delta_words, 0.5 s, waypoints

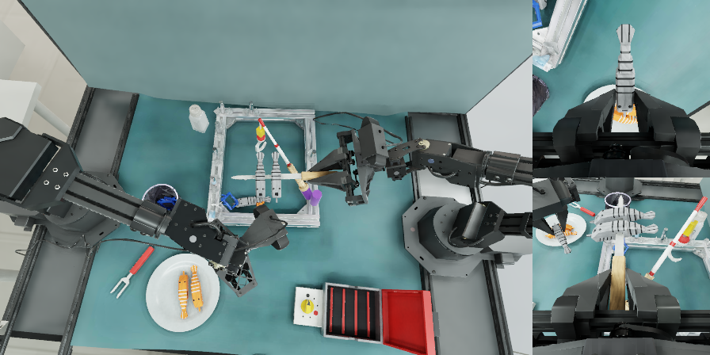R 103 591 234, -92 40 -5, -6 -1 100, 15. L -77 681 67, -5 100 3, 55 5 -84, 20. Camera 802, 1 93 36, 100 -1 0

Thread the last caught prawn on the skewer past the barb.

R right 0 tipaway 0 close 15 L left 26 up 48 away 62 tipaway 1 ccw 24 close 14
